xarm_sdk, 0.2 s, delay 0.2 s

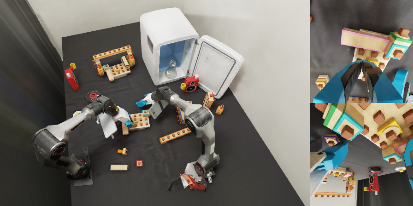R 427 6 22, 33 38 -86, -75 66 1, 57. L 246 61 76, 9 -25 -97, 94 35 0, 0. Camera -191 -45 1030, 51 -3 -86, -3 -100 1
right.set_servo_cartesian([427.1, 5.5, 21.8, 179.6, 30.4, -131.7])
right.set_gripper_position(363)
left.set_servo_cartesian([245.5, 60.8, 76.2, -179.8, 15.1, 110.3])
left.set_gripper_position(0)

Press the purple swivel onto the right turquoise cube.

right.set_servo_cartesian([425.5, 4.4, 18.7, 180.0, 29.9, -130.5])
right.set_gripper_position(367)
left.set_servo_cartesian([245.6, 60.6, 76.3, -179.8, 15.1, 110.3])
